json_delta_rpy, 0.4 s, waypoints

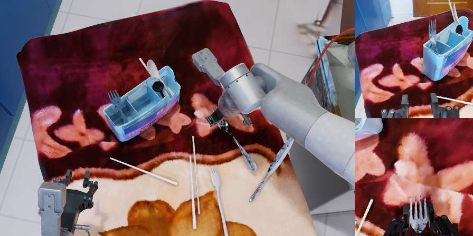R 538 -110 56, 16 6 -99, 37 -93 0, 24. L 418 232 174, 87 -24 -43, -26 -96 0, 31. Camera 177 63 1097, 34 -6 -94, -18 -98 0

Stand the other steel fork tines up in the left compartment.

{"right": {"position": {"x": 30.4, "y": 90.6, "z": 101.9}, "rotation": {"roll": 9.0, "pitch": -21.9, "yaw": -1.2}, "grip": 0.00}, "left": {"position": {"x": 0.0, "y": 0.2, "z": 0.0}, "rotation": {"roll": 0.1, "pitch": 0.1, "yaw": 0.0}, "grip": 0.45}}
